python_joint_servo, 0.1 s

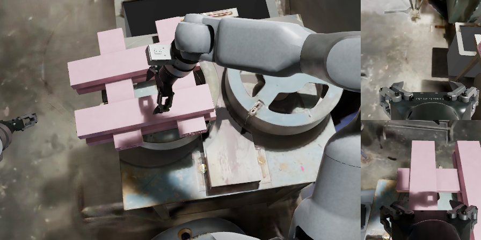R joints -118 -69 69 92 89 -23 -39, 493 -19 286, 4 43 -90, 99 -12 -1, 101. L joints -49 -27 115 -91 -118 25 -13, 610 374 170, 56 -10 -82, -12 -99 4, 101. Camera 98 28 1255, 30 -10 -95, -33 -94 0
right.servo_j([-2.059, -1.200, 1.202, 1.611, 1.556, -0.403, -0.687])
right.gripper.move(0.101)
left.servo_j([-0.863, -0.469, 2.004, -1.588, -2.051, 0.444, -0.220])
left.gripper.move(0.101)

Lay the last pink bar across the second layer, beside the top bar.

right.servo_j([-2.054, -1.212, 1.178, 1.614, 1.565, -0.396, -0.691])
right.gripper.move(0.102)
